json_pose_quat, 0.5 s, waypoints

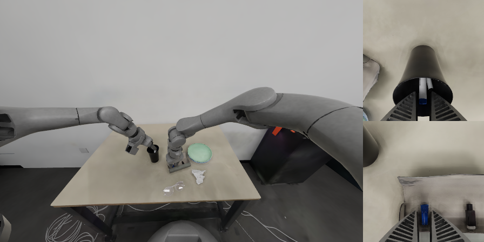R 499 75 27, 21 9 -97, 36 -93 -1, 18. L 572 218 115, 40 -23 -89, 50 87 0, 19. Base. Camera 49 24 676, 85 0 -53, 1 -100 1
{"right": {"position": [0.499, 0.075, 0.027], "rotation": [0.023, -0.977, -0.182, -0.110], "gripper": 0.018}, "left": {"position": [0.572, 0.218, 0.115], "rotation": [0.230, 0.252, 0.938, -0.062], "gripper": 0.019}, "base": [0.000, 0.000, 0.000]}

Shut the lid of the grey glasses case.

{"right": {"position": [0.500, 0.071, 0.033], "rotation": [0.020, -0.977, -0.182, -0.110]}, "left": {"position": [0.572, 0.215, 0.126], "rotation": [0.230, 0.249, 0.939, -0.065], "gripper": 0.020}, "base": [0.000, 0.000, -0.001]}
